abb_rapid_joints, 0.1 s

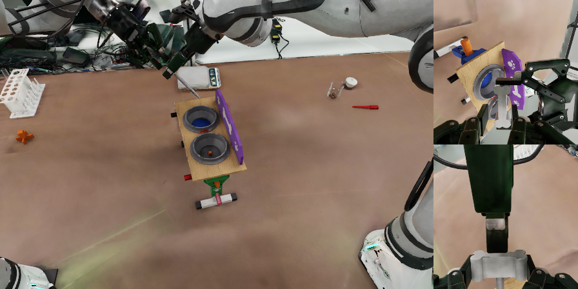R joints 26 21 19 -95 35 140 -42, 501 70 335, 2 67 -74, 90 -33 -28, 66. L joints -9 26 -17 -83 -43 96 -3, 518 95 360, -44 -66 -61, -1 -68 74, 34. Camera -202 3 857, 62 -6 -79, -10 -99 0
T_ROB_R: MoveAbsJ [25.8,21.3,19.4,-94.6,34.9,140.2,-42.2], vmax, fine, tool0;
T_ROB_R: g_MoveTo 66.2;
T_ROB_L: MoveAbsJ [-9.4,25.8,-17.5,-83.4,-42.5,95.7,-3.4], vmax, fine, tool0;
T_ROB_L: g_MoveTo 34.0;

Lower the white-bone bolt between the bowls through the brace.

T_ROB_R: g_MoveTo 26.2;
T_ROB_L: MoveAbsJ [-9.9,25.6,-17.9,-84.6,-42.9,97.2,-2.8], vmax, fine, tool0;
T_ROB_L: g_MoveTo 33.4;
